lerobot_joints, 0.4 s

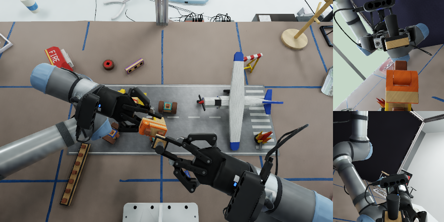R joints 6 -75 107 7 69 -22, 281 -24 313, 43 90 -6, 82 -36 44, 31. L joints -36 -133 -64 -212 -137 17, 361 9 243, -33 -92 -21, -68 39 -62, 32. Camera 226 -18 691, 35 -1 -94, -1 -100 1
{"right_j1.pos": 6.1, "right_j2.pos": -74.7, "right_j3.pos": 107.0, "right_j4.pos": 7.1, "right_j5.pos": 69.0, "right_j6.pos": -21.6, "right_grip.pos": 35, "left_j1.pos": -36.5, "left_j2.pos": -133.1, "left_j3.pos": -64.0, "left_j4.pos": -211.8, "left_j5.pos": -136.5, "left_j6.pos": 17.3, "left_grip.pos": 36}

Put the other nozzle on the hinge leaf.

{"right_j1.pos": 8.7, "right_j2.pos": -72.8, "right_j3.pos": 102.5, "right_j4.pos": 9.9, "right_j5.pos": 71.2, "right_j6.pos": -19.8, "right_grip.pos": 0, "left_j1.pos": -36.4, "left_j2.pos": -133.2, "left_j3.pos": -63.9, "left_j4.pos": -211.8, "left_j5.pos": -136.5, "left_j6.pos": 17.3, "left_grip.pos": 0}
